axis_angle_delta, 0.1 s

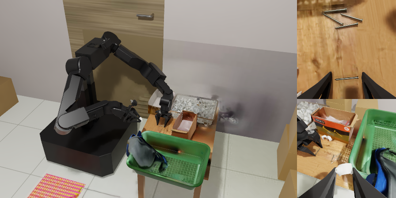R 399 -217 176, 80 29 -53, 34 -94 0, 28. L 487 -33 14, -4 -42 -91, -100 10 0, 51. Camera 911 -1466 1249, -28 78 -56, 94 34 0

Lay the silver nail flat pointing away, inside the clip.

right position: 0.1 0.5 -0.3; rotation: -0.18 -0.06 -0.98 0.5; gripper: 2.2
left position: -0.1 -0.2 2.7; rotation: -0.89 -0.20 0.41 1.6; gripper: 5.6
